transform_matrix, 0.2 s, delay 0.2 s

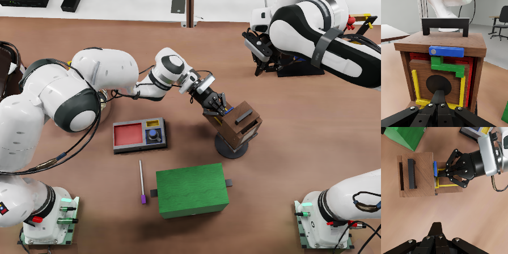R 390 -234 382, -7 8 -99, 78 63 0, 0. L 321 -151 179, -60 -74 -31, -78 63 0, 0. Camera -151 -7 1105, 42 0 -91, 2 -100 1
right matrix: -0.622 0.780 -0.069 0.390 0.776 0.626 0.079 -0.234 0.105 -0.004 -0.994 0.382; gripper: 0.000
left matrix: -0.193 -0.777 -0.599 0.321 -0.242 0.630 -0.738 -0.151 0.951 0.002 -0.310 0.179; gripper: 0.000

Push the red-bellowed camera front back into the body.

left matrix: -0.196 -0.779 -0.595 0.306 -0.242 0.626 -0.741 -0.166 0.950 -0.001 -0.311 0.179
